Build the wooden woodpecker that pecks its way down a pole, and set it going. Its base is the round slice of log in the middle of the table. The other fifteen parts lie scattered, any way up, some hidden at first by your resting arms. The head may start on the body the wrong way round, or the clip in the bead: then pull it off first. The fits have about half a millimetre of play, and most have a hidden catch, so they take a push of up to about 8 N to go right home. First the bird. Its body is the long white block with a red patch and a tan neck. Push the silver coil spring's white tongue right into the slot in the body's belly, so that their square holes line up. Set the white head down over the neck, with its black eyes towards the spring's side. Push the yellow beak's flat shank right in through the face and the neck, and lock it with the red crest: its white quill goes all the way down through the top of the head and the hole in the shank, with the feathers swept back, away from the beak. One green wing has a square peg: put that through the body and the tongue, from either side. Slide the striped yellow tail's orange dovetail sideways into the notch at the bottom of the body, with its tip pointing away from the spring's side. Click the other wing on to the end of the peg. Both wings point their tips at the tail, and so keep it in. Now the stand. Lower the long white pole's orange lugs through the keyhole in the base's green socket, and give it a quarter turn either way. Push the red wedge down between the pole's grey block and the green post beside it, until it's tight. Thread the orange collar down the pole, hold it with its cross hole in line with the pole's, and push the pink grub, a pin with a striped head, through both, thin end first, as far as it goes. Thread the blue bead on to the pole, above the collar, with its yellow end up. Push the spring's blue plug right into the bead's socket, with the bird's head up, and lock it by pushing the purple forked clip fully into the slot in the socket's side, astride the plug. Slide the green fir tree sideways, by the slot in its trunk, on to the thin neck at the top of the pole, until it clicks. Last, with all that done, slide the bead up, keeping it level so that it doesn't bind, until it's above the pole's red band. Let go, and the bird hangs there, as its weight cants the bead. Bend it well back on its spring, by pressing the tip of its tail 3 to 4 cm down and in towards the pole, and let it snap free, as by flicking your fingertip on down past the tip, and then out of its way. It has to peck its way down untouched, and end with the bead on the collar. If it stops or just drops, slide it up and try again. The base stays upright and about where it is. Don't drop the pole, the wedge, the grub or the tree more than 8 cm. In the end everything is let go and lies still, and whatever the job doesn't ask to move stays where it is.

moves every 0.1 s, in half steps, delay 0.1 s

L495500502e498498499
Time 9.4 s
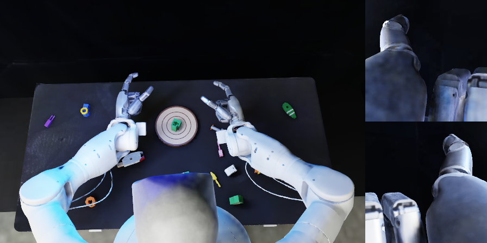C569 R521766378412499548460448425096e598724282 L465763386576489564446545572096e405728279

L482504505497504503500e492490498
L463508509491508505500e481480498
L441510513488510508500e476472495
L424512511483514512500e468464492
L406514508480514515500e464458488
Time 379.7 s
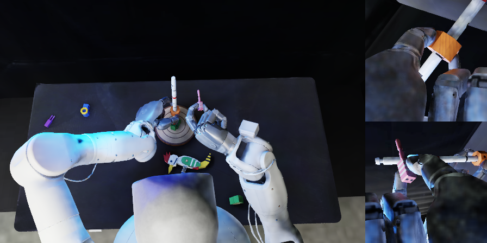C569 R512721346476510597582556514010e578762244 L492771363565571528459502591031e418686296

L500514500
L500512500
L500512500
L500510500
L500510500
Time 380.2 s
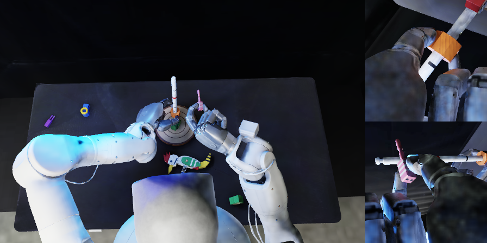C569 R512721346476510597582556514010e578762244 L492774363565571528459502591031e417690296

L502508501e490518498
L503506499e489520495
L498508499
L500508500
L500506500
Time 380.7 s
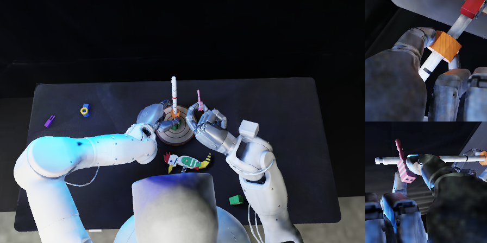C569 R512721346476510597582556514010e578762244 L492777363565571528459502591031e416694295

L500506500
L500508500
L503508499e491518496
L503506499e489520495
L500508500
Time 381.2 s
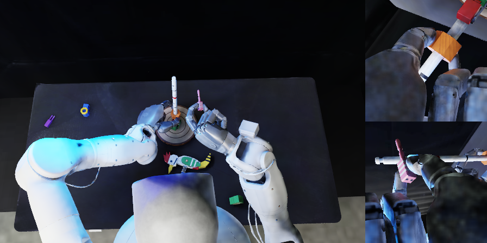C569 R512721346476510597582556514010e578762244 L492778363565571528459502591031e415696295

L500508500
L500504500
hold
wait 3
R500512500507496490493
R501524503514494480493
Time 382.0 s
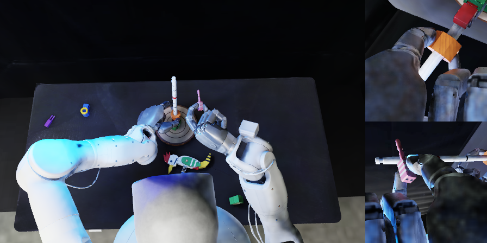C569 R512722346476510597582555515010e579761244 L492780363565571528459502591031e415698295

R501522503513494482493e555476510
R501522503513494482493e560470512
R505526504514494478493
R503526503514494480493
R503526503513494482493
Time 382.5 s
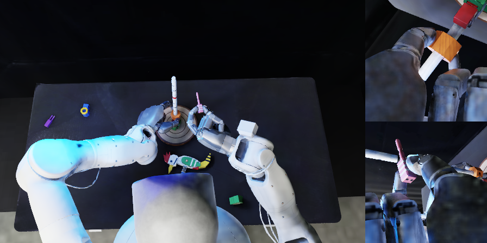C569 R512728347472502596590535526010e588757246 L492780363565571528459502591031e415698295

R501526503513492482493e532478508
R503526503513494482493e535476510
R504516502508496488493
R502516501507496490493
R503524503512494483493
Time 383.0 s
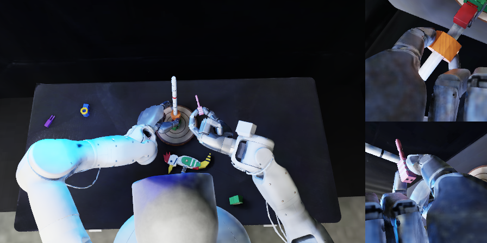C569 R513735348466497594592519534010e594753247 L492780363565571528459502591031e415698295

R504528502511494481493e524480509
R502518501508496488493e526478510
R503518503508496488493
R503524503512494483493
R504526502512494483493
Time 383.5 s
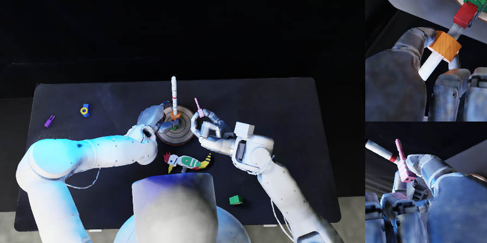C569 R514741349461493592592501539010e599749249 L492780363565571528459502591031e415698295

R502518501508496488493e524476511
R502518501508496488493e528470515
R505524503512494483493
R505526504513494482493
R504518502508496488493
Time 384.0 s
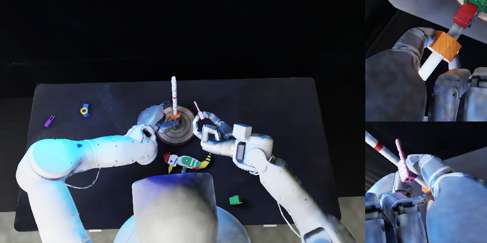C569 R515747350455490589589484543010e603745251 L492780363565571528459502591031e415698295

R502518501508496488493e517480512
R501526503510494483493e519474515
R505526504513494482493
R504518502509496489493
R504518502508496488493
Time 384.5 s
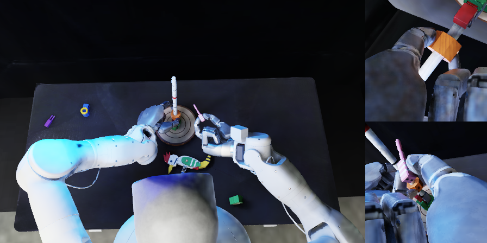C569 R515753350450489586583468545010e606741254 L492780363565571528459502591031e415698295

R503524503512494483493
R503526503513494482493
R502516501508496488493e510482511
R502516501508496488493e509482513
R503522503513494482493
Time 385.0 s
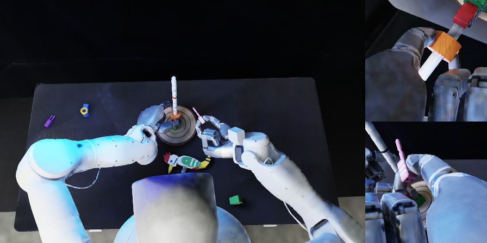C569 R516759351444488582576453545010e607738256 L492780363565571528459502591031e415698295

R503526503514492480493
R503526503514492480493
R501526503514494480493
R501522503513494482493
R500522504514494480493
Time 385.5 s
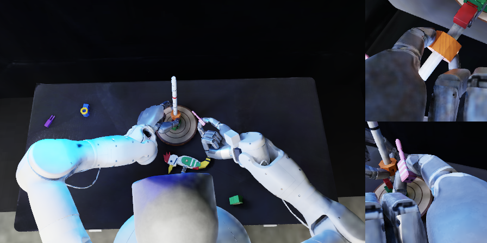C569 R516766352437490577562434542010e607736258 L492780363565571528459502591031e415698295

R500526504514492478493
R498520504512494483493
R497518503513494482493
R498522504515492476493
R500516504512494483493
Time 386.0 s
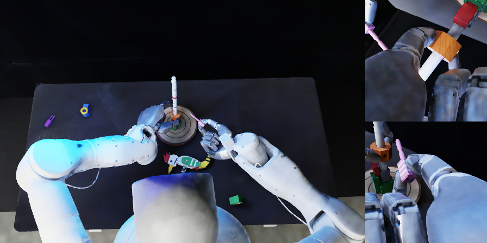C569 R516772353431493572545418535010e606735261 L492780363565571528459502591031e415698295

R498514504512494483493
R495516502514492478493
R497514503513494482493
R496512505513494482493
R494512504514492480493e498488519
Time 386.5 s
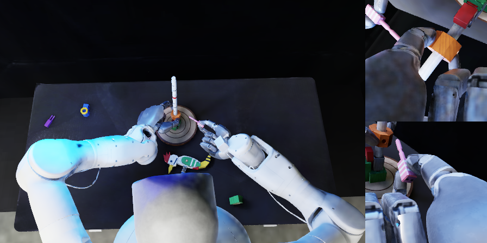C569 R516776354425497566527407527010e606734264 L492780363565571528459502591031e415698295

R494510504513494482493e498488519
R495506506513494482493
R494506504513494482493
R494504504512494483493
R495502502508496488493
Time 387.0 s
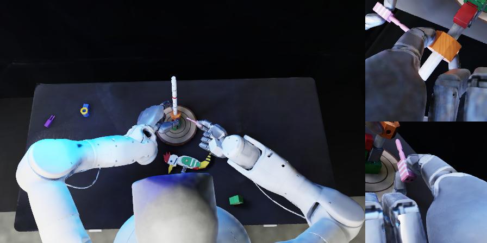C569 R514778355421503562509402516010e604733268 L492780363565571528459502591031e415698295

R495502502503498493493
R492502503
R492500503502500496493
R493500501503498497493
R495500502503498497493
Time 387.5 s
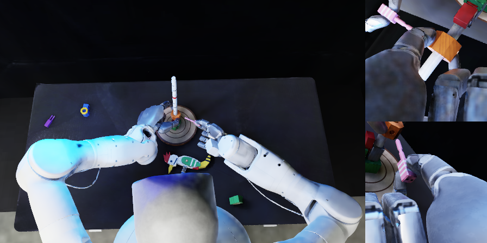C569 R512779356421506561503401513010e603732270 L492780363565571528459502591031e415698295

R494500504
R492502503502498496493e496490514
R493502501503498495493e498488514
R494498504
R494500504503500497493
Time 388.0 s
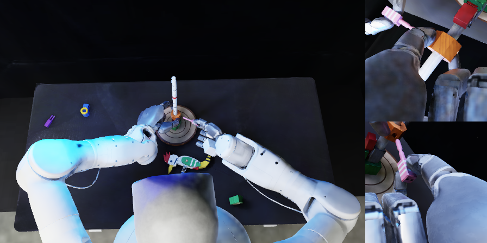C569 R510779356420507560499401511010e602731272 L492780363565571528459502591031e415698295

R495500502
hold
hold
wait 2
R499502502500498500493 L500502500
R497504503499498502493
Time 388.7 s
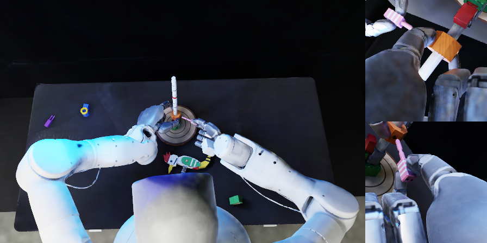C569 R510779357420507560498400509010e601732273 L492780363565571528459502591031e415698295

R495504502498498504493
R495506502497498505493
R495506502
R496504500 Le490514493
Le490514493
